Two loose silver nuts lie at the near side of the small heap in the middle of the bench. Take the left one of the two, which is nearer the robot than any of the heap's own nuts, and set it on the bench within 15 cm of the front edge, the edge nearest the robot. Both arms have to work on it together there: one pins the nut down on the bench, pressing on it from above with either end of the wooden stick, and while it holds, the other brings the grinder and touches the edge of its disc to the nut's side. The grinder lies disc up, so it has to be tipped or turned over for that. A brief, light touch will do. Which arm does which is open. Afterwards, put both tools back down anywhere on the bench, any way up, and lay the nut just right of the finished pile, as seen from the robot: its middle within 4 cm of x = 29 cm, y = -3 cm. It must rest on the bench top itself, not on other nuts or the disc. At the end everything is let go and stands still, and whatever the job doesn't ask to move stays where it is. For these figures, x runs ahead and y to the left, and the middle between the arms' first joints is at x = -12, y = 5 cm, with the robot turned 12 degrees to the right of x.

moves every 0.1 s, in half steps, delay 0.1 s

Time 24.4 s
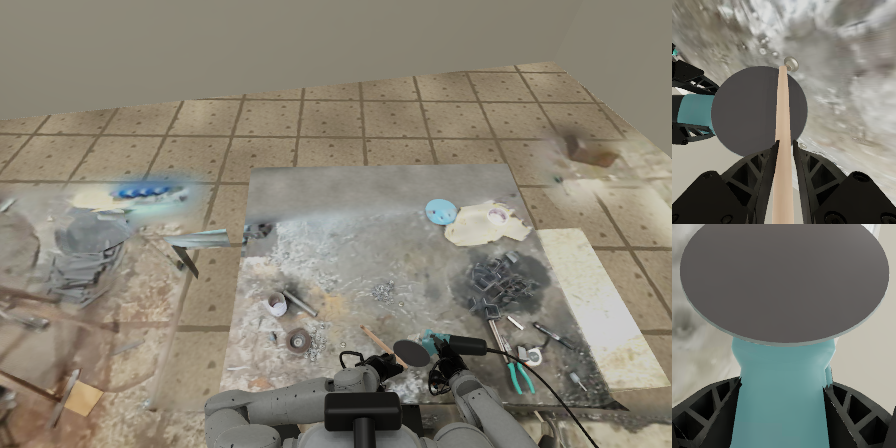C552 R579782355483551584463417543046e617712233 L544777341555561557418554521016e430744291

R495472515508498500490 L495512497
R493470516510498500490 L495512497
R494470518510498500490 L495512497
R496472517508500500490 L495512497
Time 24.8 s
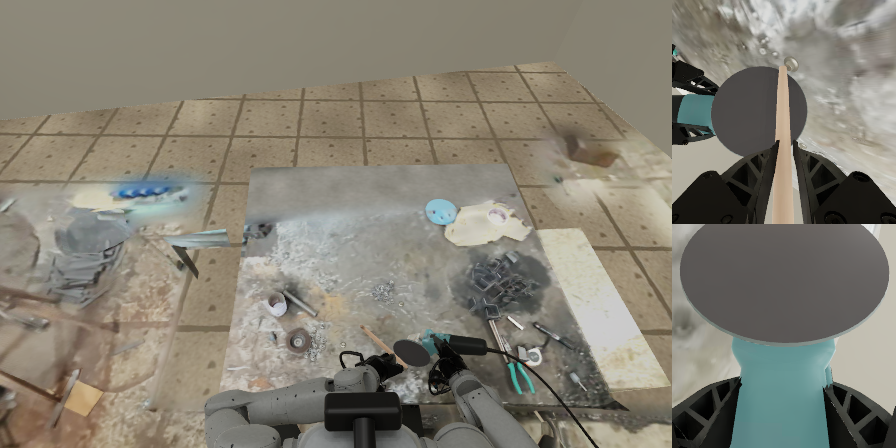C552 R579782355483551584463417543046e617712233 L544777341555561557418554521016e430744291

R495474515508500500490 L495512497
R495472515508498500490 L495512497
R493472516508498500490 L495512497
R493472516508498500490 L495512497
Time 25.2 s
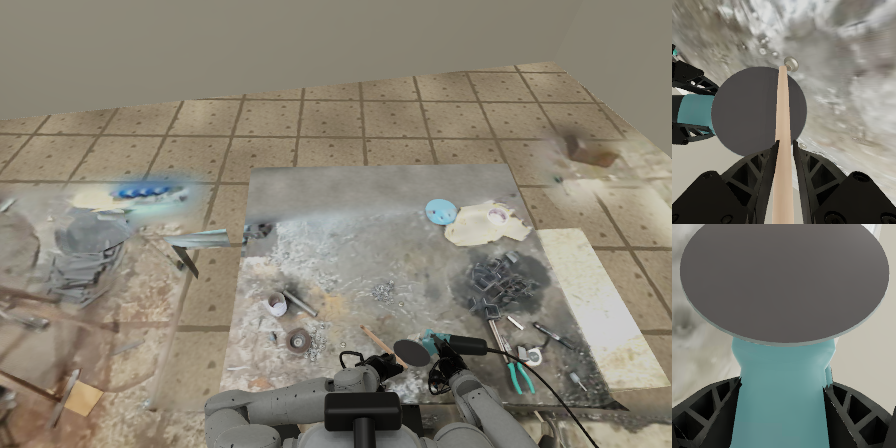C552 R579782355483551584463417543046e617712233 L544777341555561557418554521016e430744291

R495470515510500500490 L495512497
R503454532510500500490 L498506500
R508436545509498502490 L500498502
R521426551503510516490 L498486502
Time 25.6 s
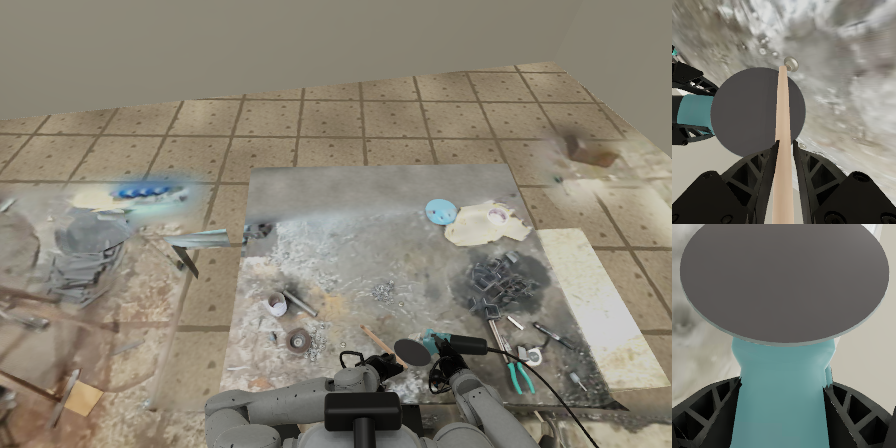C552 R580781356483552584464418544046e617713233 L544777341555562556418553521016e430744292

R533428548498526529490 L498476502
R534448536493532536490 L495456503490494494490
R531458530494532538490 L489440506481488488490
R528468527494532538490 L478452511467476480490
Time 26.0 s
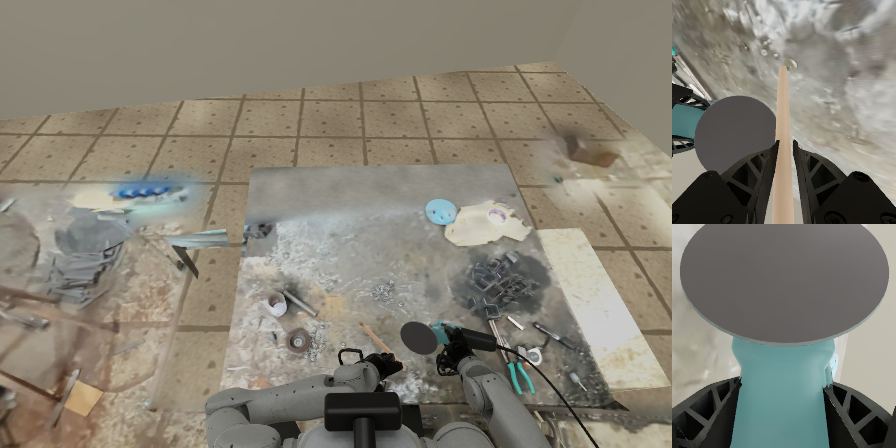C552 R586776360487557581491418557046e616715233 L542773341553566553417554514016e430744292

R532476526492534537490 L470472511454468477490
R527482523492534537490 L462494502448464476490
R523482524493534536490 L459502501448464476490
R519484522492534537490 L458516493448464476490
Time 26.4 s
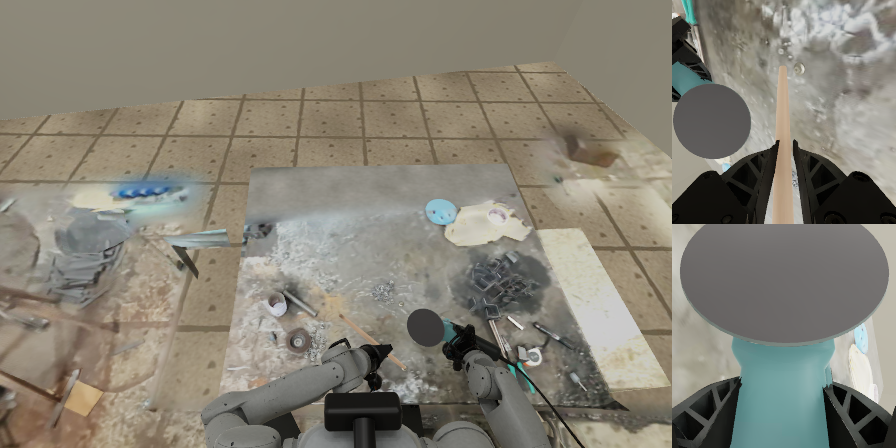C552 R591778361490564576529429564046e612722234 L535770341553575541427564476016e429745289

R517486523490534537490 L458522493448464476490
R511486524492532539490 L458530485446464479490
R509488525492532537490 L458530485446464479490
R505490523490532537490 L460532478446464477490e476500454
